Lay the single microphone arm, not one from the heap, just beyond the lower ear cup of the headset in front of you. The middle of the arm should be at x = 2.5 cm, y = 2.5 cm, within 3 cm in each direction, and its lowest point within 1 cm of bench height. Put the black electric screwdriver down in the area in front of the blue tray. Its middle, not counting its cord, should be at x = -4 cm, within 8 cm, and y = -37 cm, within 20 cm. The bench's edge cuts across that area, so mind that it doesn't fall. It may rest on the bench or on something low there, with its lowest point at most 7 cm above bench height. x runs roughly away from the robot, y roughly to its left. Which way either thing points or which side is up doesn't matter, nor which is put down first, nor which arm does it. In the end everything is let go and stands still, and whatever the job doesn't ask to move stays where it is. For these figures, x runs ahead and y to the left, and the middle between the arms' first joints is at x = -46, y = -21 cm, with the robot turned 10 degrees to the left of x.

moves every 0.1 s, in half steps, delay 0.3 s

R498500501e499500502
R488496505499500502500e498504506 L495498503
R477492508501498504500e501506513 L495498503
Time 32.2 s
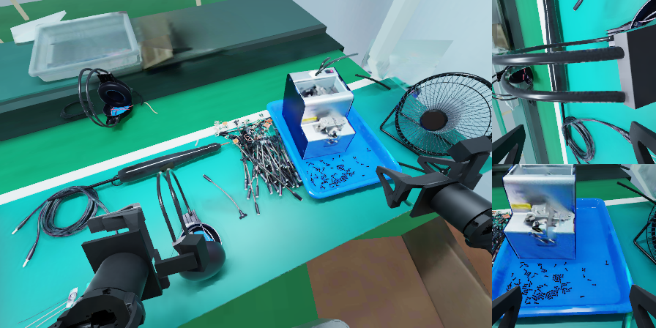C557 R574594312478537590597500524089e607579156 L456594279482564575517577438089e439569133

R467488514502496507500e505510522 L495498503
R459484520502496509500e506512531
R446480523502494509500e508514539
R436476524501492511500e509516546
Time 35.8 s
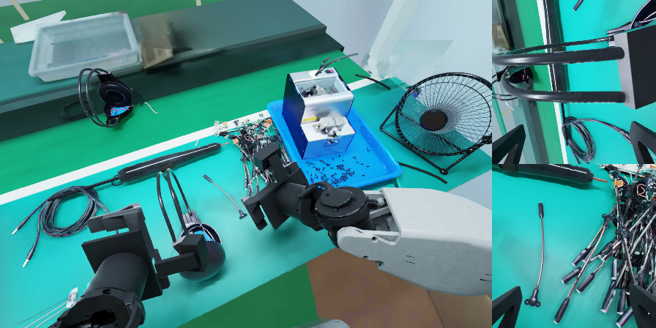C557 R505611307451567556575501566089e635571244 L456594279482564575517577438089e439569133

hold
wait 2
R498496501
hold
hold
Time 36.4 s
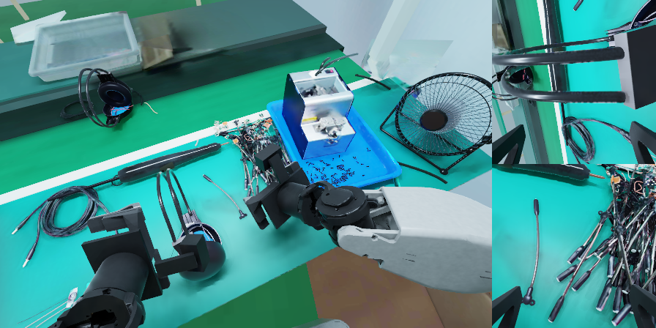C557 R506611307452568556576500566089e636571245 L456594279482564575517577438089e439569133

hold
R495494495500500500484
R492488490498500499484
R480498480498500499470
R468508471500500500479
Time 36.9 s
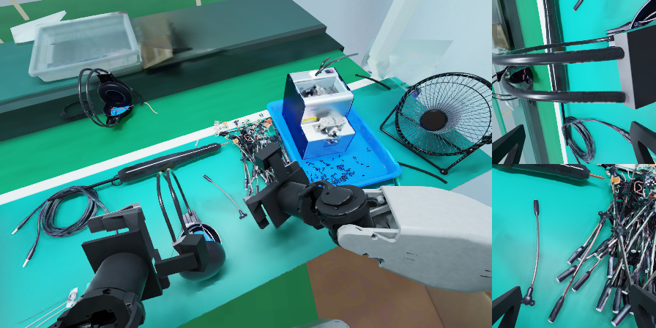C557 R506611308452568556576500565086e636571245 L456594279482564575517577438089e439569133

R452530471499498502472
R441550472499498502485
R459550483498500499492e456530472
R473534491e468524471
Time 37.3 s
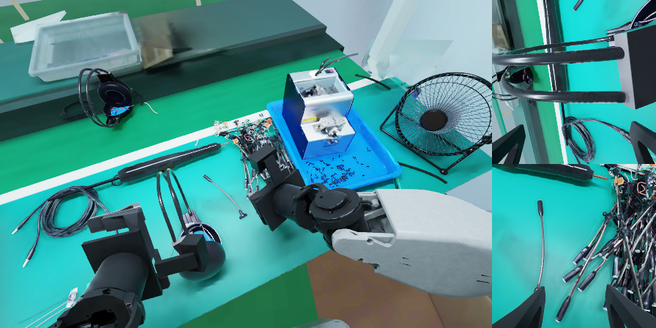C557 R503611305453568556576499565046e633572244 L456594279482564575517577438089e439569133

R488516491
R494508490
hold
hold
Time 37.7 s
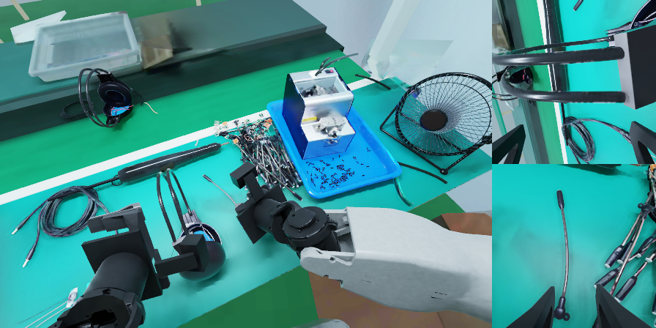C557 R496619302453569555576499565034e625577241 L456594279482564575517577438089e439569133

hold
R498506501
R495512503
R494512500
R494510500501500502500
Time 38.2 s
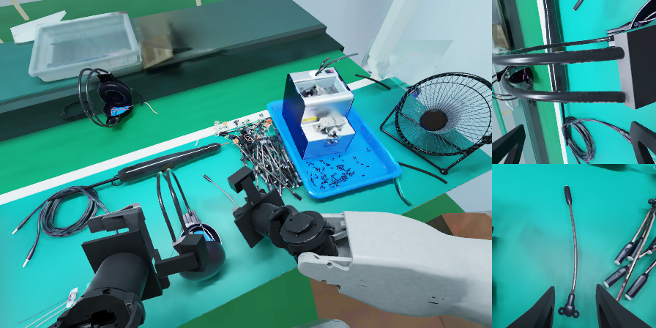C557 R495620301452569555575500566034e625577240 L456594279482564575517577438089e439569133

R492510498
R493512496e490510485
R493512496e490510483
R493512494
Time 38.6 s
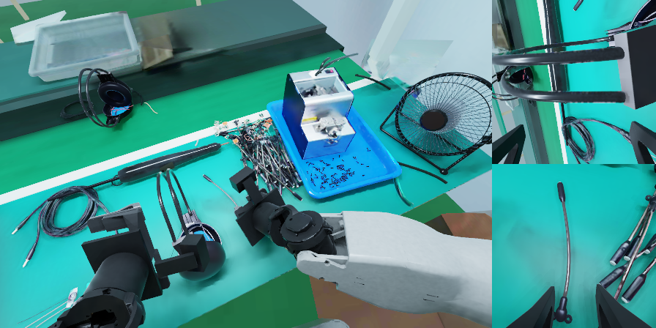C557 R496623302453568556576499565034e624577240 L456594279482564575517577438089e439569133

R494518490
R498518493
R497516495
R495514495
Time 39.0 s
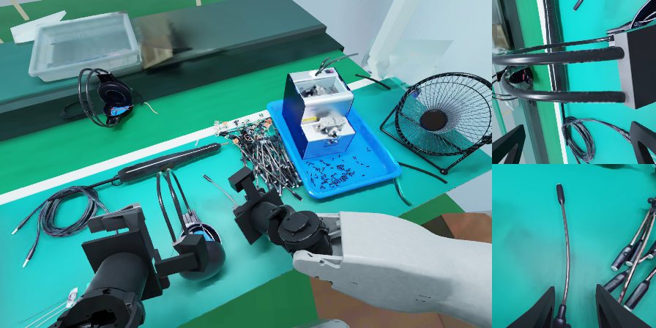C557 R495624303453568556576499565034e623578238 L456594279482564575517577438089e439569133

R500500500
R500500500500500500500
hold
R497500497
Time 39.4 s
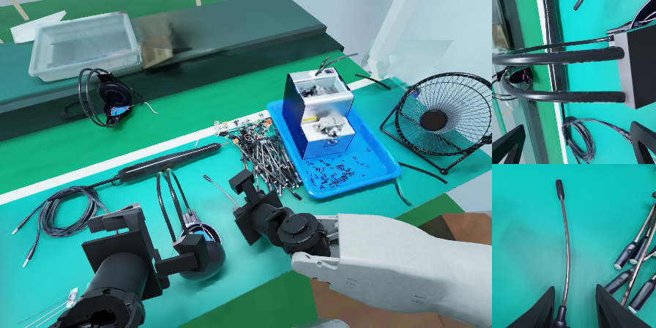C557 R495625304452567557576499565034e623578238 L456594279482564575517577438089e439569133

R499502498500500500466
R499502498500500500466
R499502498500500500480
R501500498500500500490
R501500498500500500490
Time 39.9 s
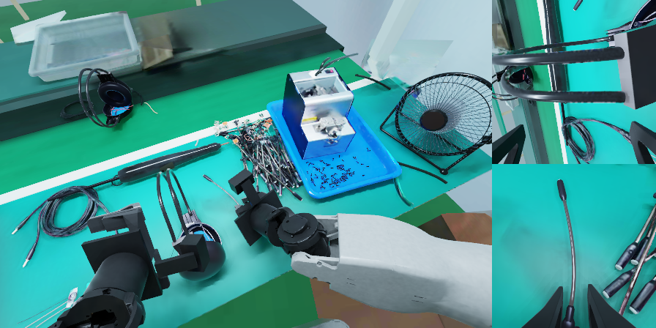C557 R494625304452567557576499565016e623578238 L456594279482564575517577438089e439569133

R499502498500500500490
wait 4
R499494498500496500490
R499488498500492500490
R492484492500476500490
R486484484498462499490
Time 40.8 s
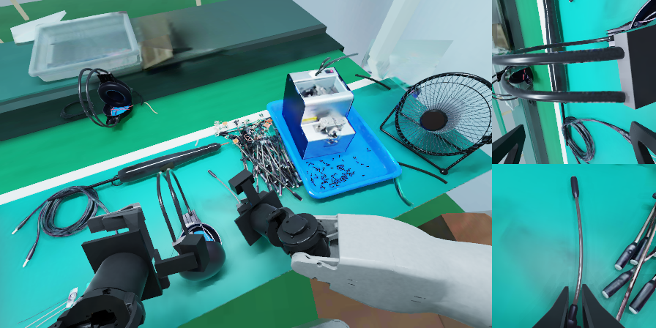C557 R495625304452567557576499565011e623578239 L456594279482564575517577438089e439569133

R493484496502456499490
R493482504504456501490
R492486506506458502490
R490490508504462499490
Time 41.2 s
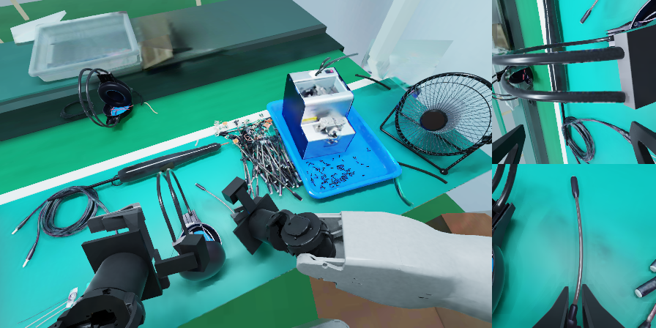C557 R491625297441568544561502579011e626575243 L456594279482564575517577438089e439569133

R494500509504474499490
R496502514504488501490
R499498512
hold
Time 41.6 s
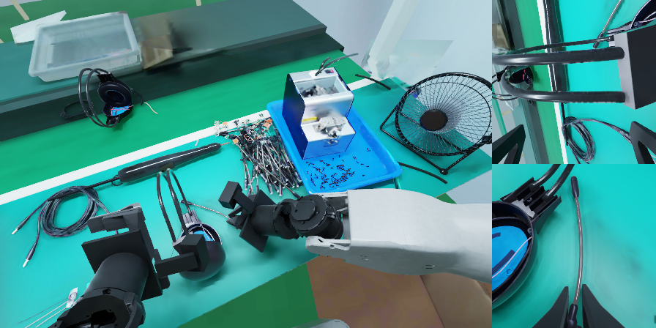C557 R488625294431568525535501594011e630568254 L456594279482564575517577438089e439569133

hold
R501496504
R499496502
hold
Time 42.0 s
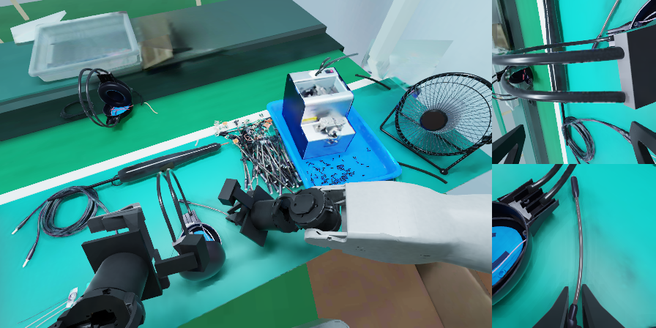C557 R488625296430567524532500595011e629566257 L456594279482564575517577438089e439569133

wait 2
R500498500500500500517
R500498500500500500517
R497490503501498498515
R494480507501496498500
R479462525499484498500
R463448546499476496500
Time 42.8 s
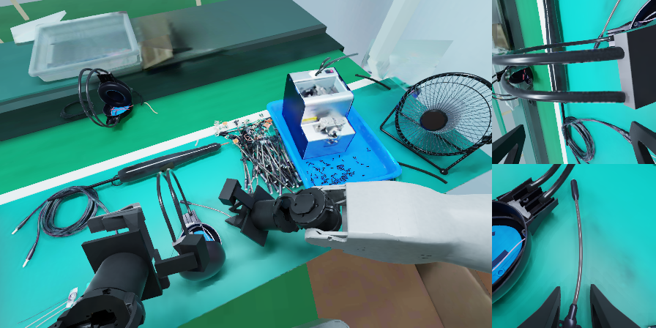C557 R488625296430567524532500595025e629566257 L456594279482564575517577438089e439569133

R444436587504468493512
R431434610504462491512
R411438609503452490521e385412621
R407446610503450490515e370408615
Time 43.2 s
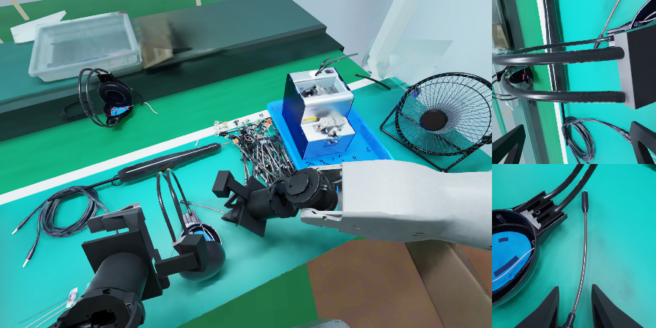C557 R486620300430570513520502598029e626561264 L456594279482564575517577438089e439569133

R419452601504458493508e382418593
R412460599504458493514e364420582
R422462583505466495514e380434561
R415468577505470495509e372442547
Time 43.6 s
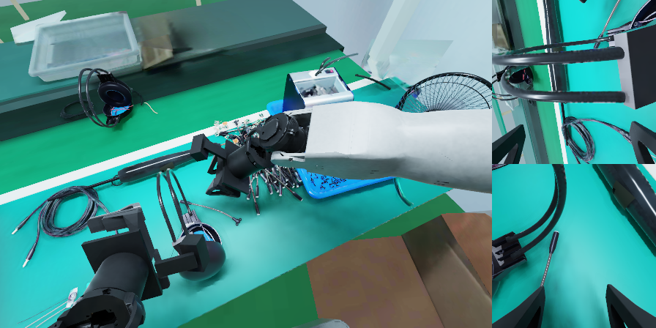C557 R476614313432573498499501600051e613552279 L456594279482564575517577438089e439569133

R430476554505478497500
R433494534502480499500
R456508511501484498500
R455522523501484496500
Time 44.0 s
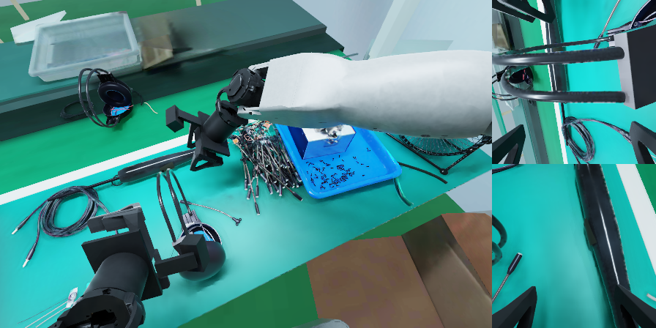C557 R463609328436576485477500597064e593541289 L456594279482564575517577438089e439569133

R455516513501486498500
R469522523503492497500e427494487
R476504506
R485498494
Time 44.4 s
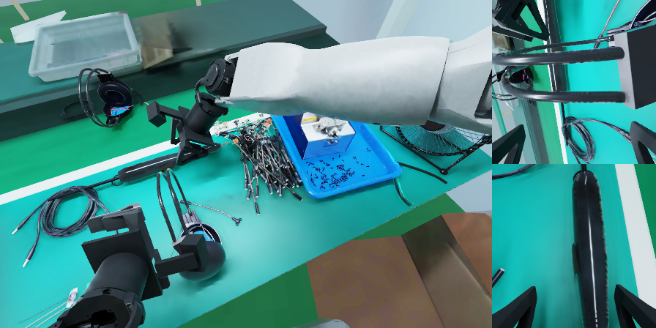C557 R456612331440576477465501594064e578538290 L456594279482564575517577438089e439569133

R493498496
hold
hold
hold
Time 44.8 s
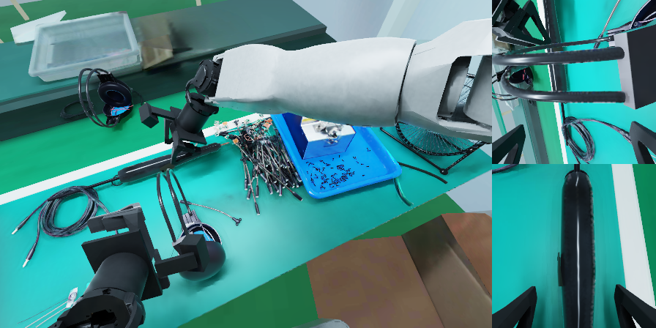C557 R451614332441577476462500593064e569537288 L456594279482564575517577438089e439569133

hold
R498510501
R496522501
R496542501
R493554494500500500500
R491550485
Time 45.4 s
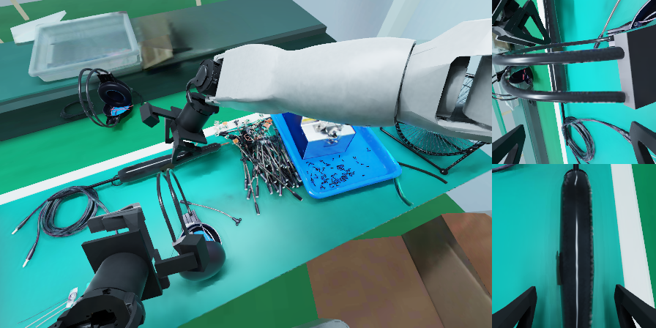C557 R452614334441577476463500593064e568538288 L456594279482564575517577438089e439569133

R493538486
R496516493498500499460
R499506498500500500460
R498498499500500500460
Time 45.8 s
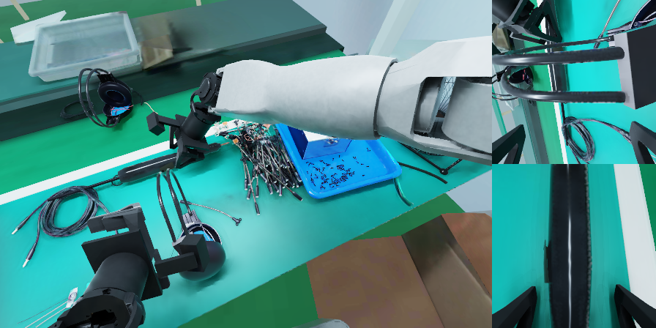C557 R451623334441577477463500593064e563540285 L456594279482564575517577438089e439569133

R498498499500500500465
R498500499500500500465
R500498500500500500465
hold
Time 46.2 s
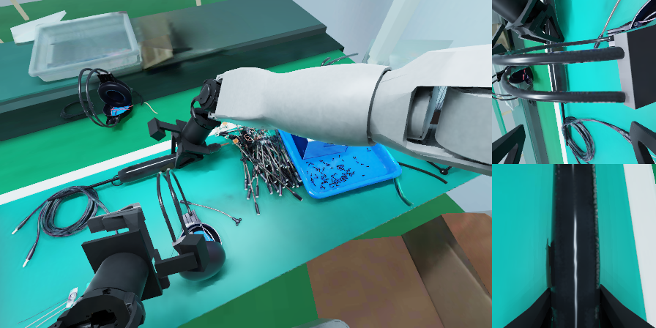C557 R451625333441577476463500593036e562541283 L456594279482564575517577438089e439569133

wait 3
R502492501
R502482501499502502490
R519460493499506502490
R536438489499510504490
R555434494499512504490e624494533
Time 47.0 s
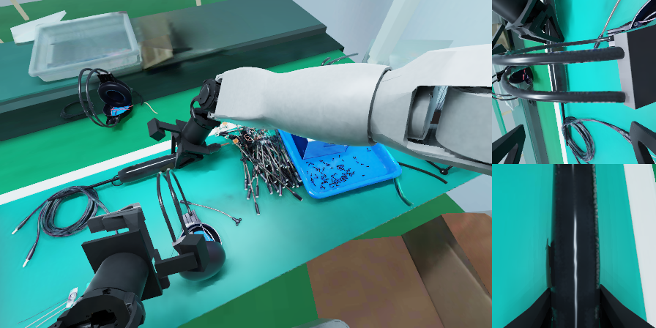C557 R451625333441577477463500593036e562541284 L456594279482564575517577438089e439569133

R564440500501514504490e618494525
R570442500501516504490e620494517
R558452493499512504490
R565458490499510504490
